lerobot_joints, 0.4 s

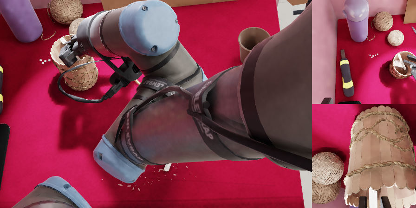R joints -30 -121 -114 16 85 -177, 487 239 120, 44 62 -65, -82 58 0, 17. L joints -45 -55 -111 -86 72 40, 370 364 409, 45 -1 -89, 3 -100 3, 88. Camera -1 -2 700, 50 9 -86, 5 -100 -8
{"right_j1.pos": -29.7, "right_j2.pos": -121.0, "right_j3.pos": -114.3, "right_j4.pos": 15.5, "right_j5.pos": 84.9, "right_j6.pos": -176.7, "right_grip.pos": 19, "left_j1.pos": -45.0, "left_j2.pos": -54.6, "left_j3.pos": -110.9, "left_j4.pos": -85.9, "left_j5.pos": 72.4, "left_j6.pos": 39.8, "left_grip.pos": 100}

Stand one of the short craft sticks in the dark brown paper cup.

{"right_j1.pos": -29.7, "right_j2.pos": -112.6, "right_j3.pos": -116.5, "right_j4.pos": 5.0, "right_j5.pos": 84.8, "right_j6.pos": -176.2, "right_grip.pos": 19, "left_j1.pos": -45.0, "left_j2.pos": -54.6, "left_j3.pos": -110.9, "left_j4.pos": -85.9, "left_j5.pos": 72.4, "left_j6.pos": 39.8, "left_grip.pos": 100}
